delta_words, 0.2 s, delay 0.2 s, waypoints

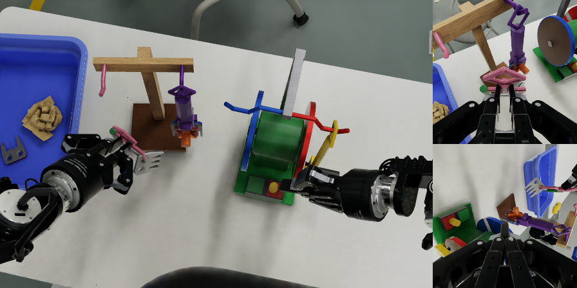R 119 817 238, -74 61 28, -57 -79 22, 0. L -156 797 303, 39 64 67, 81 11 -58, 14. Camera 1034, 0 93 36, 100 0 0

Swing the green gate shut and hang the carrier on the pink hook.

R left 1 tipaway 0 L left 35 up 5 away 15 tipnear 3 ccw 8 tipleft 1 close 14
